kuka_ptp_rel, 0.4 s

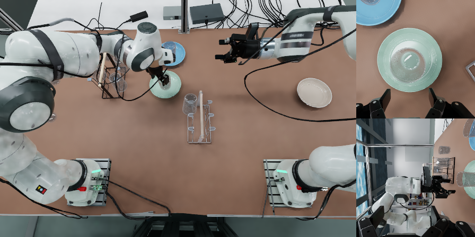R joints -20 15 37 -126 97 108 -51, 505 -127 344, 1 100 -1, 0 -1 -100, 88. L joints -31 23 -6 -112 3 133 -2, 487 154 130, 0 0 -100, -61 -79 0, 75. Camera -10 29 936, 32 2 -95, 0 -100 -2

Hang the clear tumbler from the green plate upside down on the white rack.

R: PTP_REL {A1 0.00, A2 0.05, A3 0.03, A4 0.06, A5 -0.01, A6 0.04, A7 0.00}
R: GRIP(89.0)
L: PTP_REL {A1 -0.61, A2 0.05, A3 0.65, A4 0.05, A5 -0.33, A6 0.05, A7 0.21}
L: GRIP(75.3)
